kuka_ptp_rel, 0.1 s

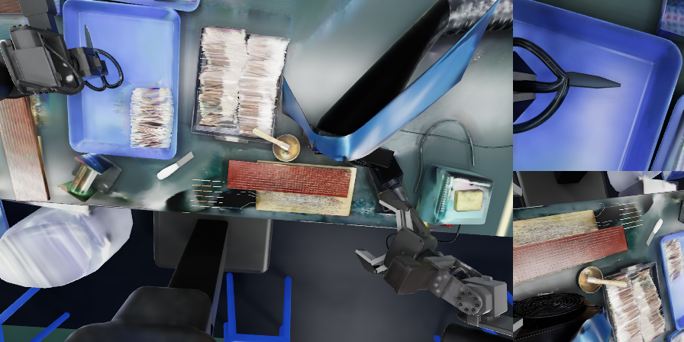R joints 96 -53 -80 -131 -31 6 64, 210 -395 233, 15 52 -84, 96 -26 0, 104. L joints -75 42 -96 -78 155 32 65, 470 203 65, 0 0 -100, 28 -96 0, 12. Camera 447 -154 797, -25 -2 -97, 7 -100 1

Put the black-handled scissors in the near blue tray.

R: GRIP(104.4)
L: PTP_REL {A1 0.16, A2 -1.51, A3 -0.40, A4 3.62, A5 -0.78, A6 1.55, A7 -1.61}
L: GRIP(0.0)
